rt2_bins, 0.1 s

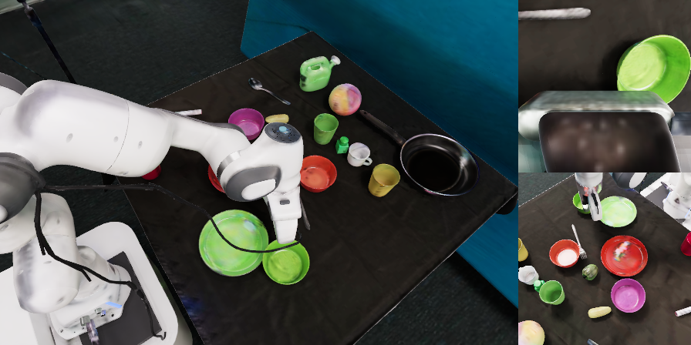R 464 -181 108, -11 -18 -98, -43 -88 21, 42. Camera 230 -435 860, 31 44 -84, 82 -57 0

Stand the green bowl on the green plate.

0 128 126 127 128 129 127 122
